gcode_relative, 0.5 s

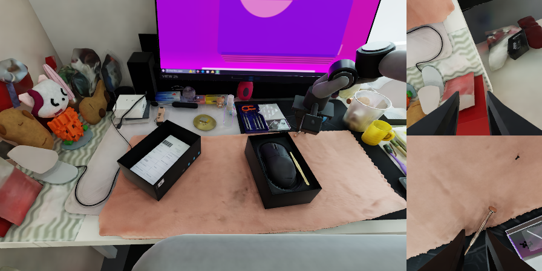R 510 -243 13, -1 -1 -100, 41 91 -1, 21. L 191 371 223, 1 0 -100, -94 34 -1, 28. Base. Camera 64 59 444, 69 0 -72, 0 -100 0

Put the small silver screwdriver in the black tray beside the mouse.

T1 G91 G1 X1.4 Y-1.6 Z-2.5 A-0.3 B-0.3 C0.1 S0.0
T2 G91 G1 X0.0 Y0.0 Z0.0 A0.0 B0.0 C0.0 S29.4
M100 (base) 0.0 0.0 -0.1
